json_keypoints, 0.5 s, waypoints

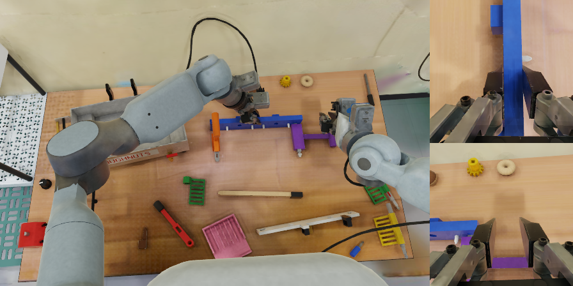R 522 -321 118, 70 -1 -71, -1 -100 1, 26. L 549 -140 40, -1 -50 -87, -100 0 0, 16. Camera 101 26 965, 38 -2 -92, -6 -100 0
{"right": {"points": [437.4, -319.5, 202.9, 522.2, -297.9, 117.7, 521.8, -343.6, 117.9]}, "left": {"points": [549.4, -79.7, 144.3, 530.7, -139.5, 40.4, 566.8, -139.6, 40.3]}}

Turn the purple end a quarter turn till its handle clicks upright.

{"right": {"points": [436.0, -254.0, 220.5, 520.5, -233.0, 135.1, 520.3, -276.5, 135.3]}, "left": {"points": [549.3, -79.6, 144.3, 538.9, -139.5, 40.3, 558.9, -139.6, 40.3]}}
